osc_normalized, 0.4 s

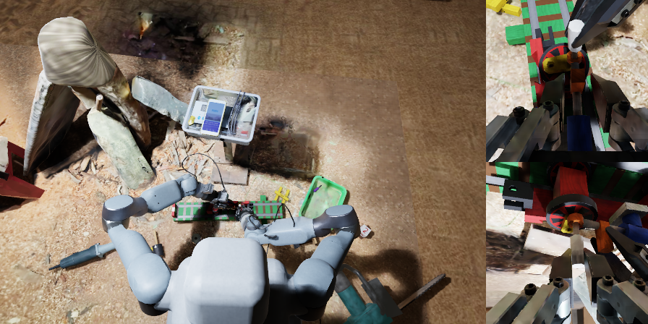R 384 -3 164, 61 26 -75, -35 94 4, 11. L 388 31 145, -14 -70 -70, -99 14 6, 23. Camera 25 -30 1568, 40 1 -92, 3 -100 0

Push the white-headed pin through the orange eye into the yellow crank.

[-0.004, 0.002, -0.036, 0.000, 0.000, 0.000, 1.00, 0.000, 0.000, 0.000, 0.000, 0.000, 0.000, 0.53]
